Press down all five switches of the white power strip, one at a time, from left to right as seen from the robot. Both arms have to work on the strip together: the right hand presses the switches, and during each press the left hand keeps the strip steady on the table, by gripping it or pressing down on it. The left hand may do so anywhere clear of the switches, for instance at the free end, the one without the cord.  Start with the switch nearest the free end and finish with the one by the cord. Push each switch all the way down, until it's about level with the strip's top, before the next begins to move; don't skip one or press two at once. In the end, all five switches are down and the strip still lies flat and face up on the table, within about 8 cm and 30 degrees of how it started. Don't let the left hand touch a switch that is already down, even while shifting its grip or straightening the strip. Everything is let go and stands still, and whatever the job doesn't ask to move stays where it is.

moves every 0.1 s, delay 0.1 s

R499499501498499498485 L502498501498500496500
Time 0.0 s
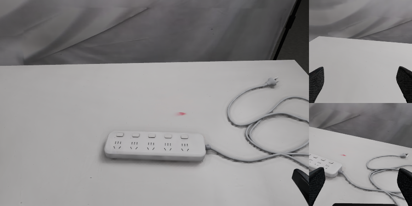C543 R562574292475522594596490528096 L415575294480519596598500521100

R498498502496498496485 L504497503496501491500
R495495504492497493480 L508495506491501483500
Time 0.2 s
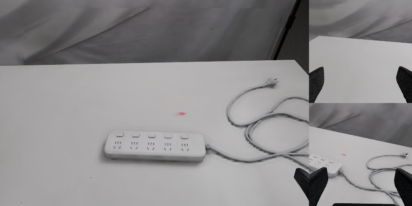C543 R562574292475524594595489528086 L415575294481522596598498520100

R493491506490495490486 L511493509487501476500
R490490509488493487482 L515493514484500470500
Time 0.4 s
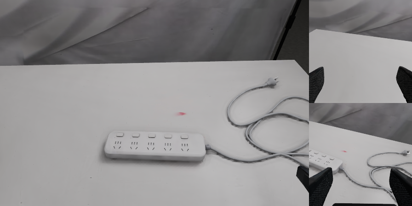C543 R560573293474533591594486532069 L417574296485533593597485521100

R488491512487492486487 L518494517482499467500
R486493515487490485482 L520496520480497467500
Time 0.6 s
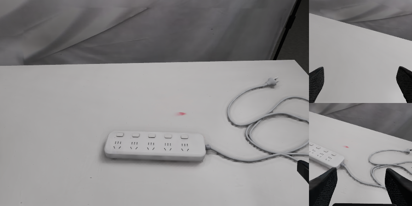C543 R558572295473542587591482538057 L420574299491544589592470524100

R484494517487489486487 L523498522479496467500
R482496520486487487482 L525501524478495468500
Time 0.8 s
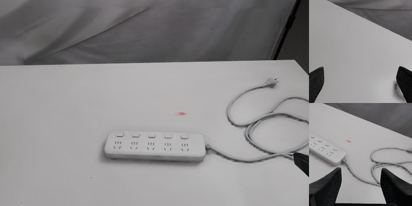C543 R555571297472551581586476545045 L423574302499556583585457530100

R480498521486486489487 L527503525477493469500
R478500524487485490481 L529506527475492471500
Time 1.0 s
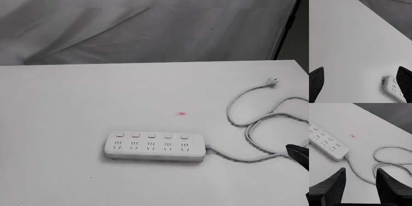C543 R552571301469559574581475553033 L427574306506565575576448539100

R477502526487485491487 L531508528474492471500
R476506528487484492482 L534512528473491473500
